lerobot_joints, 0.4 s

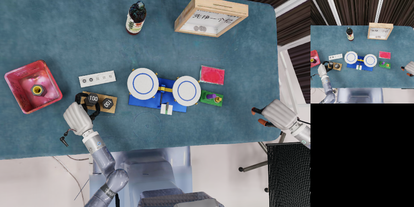R joints 35 -49 -12 -76 -116 67 22, 325 -376 151, -19 18 -97, 72 69 -1, 28, tips -13 97 122, -27 126 139, -29 76 89, -43 78 74, -58 79 61. L joints -1 -123 -38 -85 -120 -74 209, 407 276 56, 70 -52 -49, 65 74 14, 40, tips 7 92 124, 26 125 144, 23 80 76, 40 82 68, 57 81 60. Camera 350 246 894, 5 -25 -97, -3 -97 25
{"right_j1.pos": 35.0, "right_j2.pos": -49.1, "right_j3.pos": -12.0, "right_j4.pos": -76.4, "right_j5.pos": -115.8, "right_j6.pos": 67.2, "right_j7.pos": 21.6, "right_grip.pos": 27, "right_thumb_x.pos": -13.1, "right_thumb_y.pos": 96.7, "right_thumb_z.pos": 122.0, "right_index_x.pos": -26.6, "right_index_y.pos": 126.4, "right_index_z.pos": 138.8, "right_middle_x.pos": -29.3, "right_middle_y.pos": 75.8, "right_middle_z.pos": 89.5, "right_ring_x.pos": -42.8, "right_ring_y.pos": 77.5, "right_ring_z.pos": 73.5, "right_little_x.pos": -57.8, "right_little_y.pos": 78.7, "right_little_z.pos": 61.2, "left_j1.pos": -1.4, "left_j2.pos": -123.2, "left_j3.pos": -38.2, "left_j4.pos": -85.2, "left_j5.pos": -119.8, "left_j6.pos": -74.5, "left_j7.pos": 209.2, "left_grip.pos": 38, "left_thumb_x.pos": 6.9, "left_thumb_y.pos": 91.6, "left_thumb_z.pos": 124.2, "left_index_x.pos": 26.0, "left_index_y.pos": 125.5, "left_index_z.pos": 144.1, "left_middle_x.pos": 23.4, "left_middle_y.pos": 80.4, "left_middle_z.pos": 76.4, "left_ring_x.pos": 39.9, "left_ring_y.pos": 81.6, "left_ring_z.pos": 68.3, "left_little_x.pos": 56.7, "left_little_y.pos": 80.7, "left_little_z.pos": 60.1}

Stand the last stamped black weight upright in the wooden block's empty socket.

{"right_j1.pos": 35.0, "right_j2.pos": -49.1, "right_j3.pos": -12.0, "right_j4.pos": -76.4, "right_j5.pos": -115.8, "right_j6.pos": 67.2, "right_j7.pos": 21.6, "right_grip.pos": 31, "right_thumb_x.pos": -13.0, "right_thumb_y.pos": 97.1, "right_thumb_z.pos": 121.4, "right_index_x.pos": -26.6, "right_index_y.pos": 125.5, "right_index_z.pos": 138.7, "right_middle_x.pos": -29.3, "right_middle_y.pos": 75.8, "right_middle_z.pos": 89.5, "right_ring_x.pos": -42.8, "right_ring_y.pos": 77.5, "right_ring_z.pos": 73.5, "right_little_x.pos": -57.8, "right_little_y.pos": 78.7, "right_little_z.pos": 61.2, "left_j1.pos": -0.9, "left_j2.pos": -118.5, "left_j3.pos": -35.8, "left_j4.pos": -84.7, "left_j5.pos": -121.5, "left_j6.pos": -70.3, "left_j7.pos": 197.0, "left_grip.pos": 0, "left_thumb_x.pos": 7.0, "left_thumb_y.pos": 91.5, "left_thumb_z.pos": 124.3, "left_index_x.pos": 26.0, "left_index_y.pos": 126.1, "left_index_z.pos": 144.3, "left_middle_x.pos": 23.4, "left_middle_y.pos": 80.4, "left_middle_z.pos": 76.4, "left_ring_x.pos": 39.9, "left_ring_y.pos": 81.6, "left_ring_z.pos": 68.3, "left_little_x.pos": 56.7, "left_little_y.pos": 80.7, "left_little_z.pos": 60.1}
